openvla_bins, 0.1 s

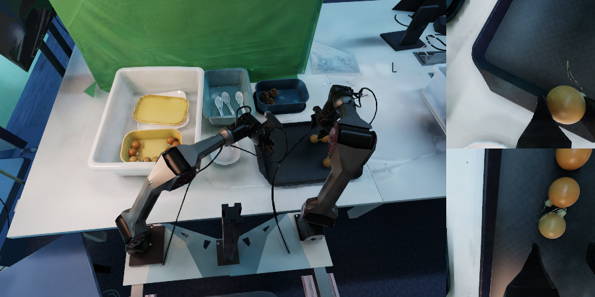R 394 -72 979, 1 50 87, 27 83 -48, 51. L 166 -17 932, 38 26 89, 54 72 -44, 36. Camera 893, -1 -51 -86

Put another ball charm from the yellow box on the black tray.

128 128 128 128 128 128 131 134 136 140 128 127 127 64
